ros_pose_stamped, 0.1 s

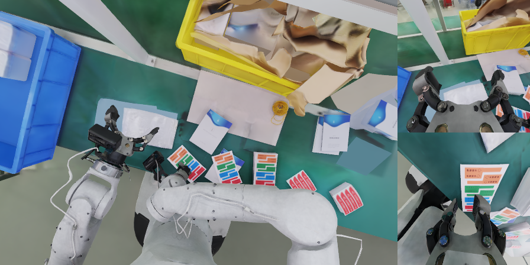R 169 81 27, 0 1 -100, 86 -50 0, 36. L 349 237 207, 94 -16 -29, -17 -98 -1, 120. Camera 408 65 782, -10 -1 -100, 28 -96 -1
right_pose: {position: {x: 0.1688, y: 0.0813, z: 0.0271}, orientation: {x: -0.867, y: -0.498, z: -0.003, w: 0.002}}
right_gripper: {position: 0.0358}
left_pose: {position: {x: 0.3488, y: 0.2374, z: 0.2073}, orientation: {x: 0.798, y: -0.074, z: 0.596, w: 0.048}}
left_gripper: {position: 0.1202}

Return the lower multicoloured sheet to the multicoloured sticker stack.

right_pose: {position: {x: 0.1827, y: 0.0576, z: 0.0485}, orientation: {x: -0.877, y: -0.480, z: -0.007, w: 0.000}}
right_gripper: {position: 0.0360}
